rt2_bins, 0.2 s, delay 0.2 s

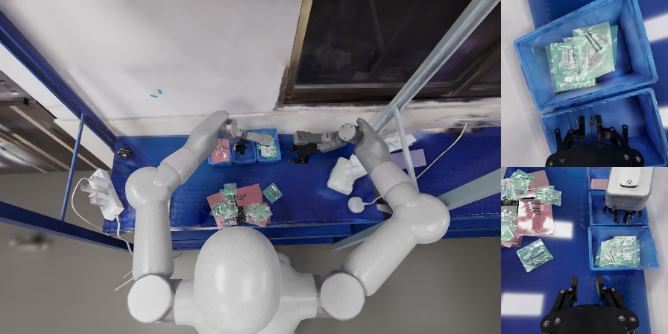R 489 -186 112, 2 71 -71, 99 7 10, 28. L 581 -7 34, 18 -29 -94, -95 18 -25, 16. Camera 37 -11 1163, 36 -1 -93, -3 -100 0

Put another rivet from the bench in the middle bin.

0 128 128 128 128 128 128 155 122 129 155 129 126 120 197
